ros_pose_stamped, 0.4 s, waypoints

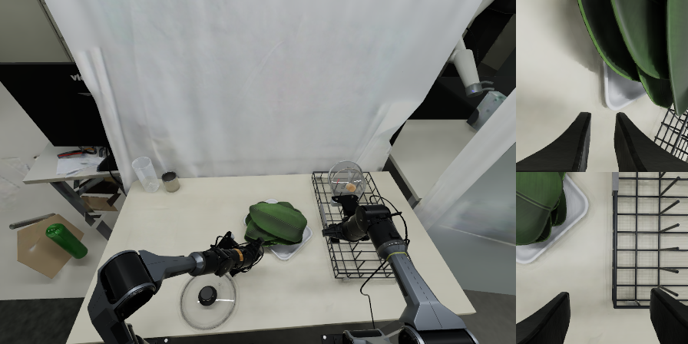R 275 -303 241, 31 -3 -95, 5 -100 4, 62. L 277 -31 103, 44 -51 -74, 42 -61 67, 19. Camera -98 -7 913, 70 -3 -72, -2 -100 3
right_pose: {position: {x: 0.2748, y: -0.3030, z: 0.2406}, orientation: {x: 0.988, y: 0.026, z: 0.154, w: 0.018}}
right_gripper: {position: 0.0617}
left_pose: {position: {x: 0.2767, y: -0.0314, z: 0.1027}, orientation: {x: 0.886, y: 0.291, z: 0.139, w: 0.334}}
left_gripper: {position: 0.0188}

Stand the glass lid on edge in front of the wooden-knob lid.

right_pose: {position: {x: 0.2377, y: -0.1694, z: 0.2178}, orientation: {x: 0.961, y: 0.262, z: 0.086, w: -0.014}}
right_gripper: {position: 0.0670}
left_pose: {position: {x: 0.2609, y: 0.1070, z: 0.1359}, orientation: {x: 0.849, y: 0.451, z: 0.110, w: 0.252}}
left_gripper: {position: 0.0189}
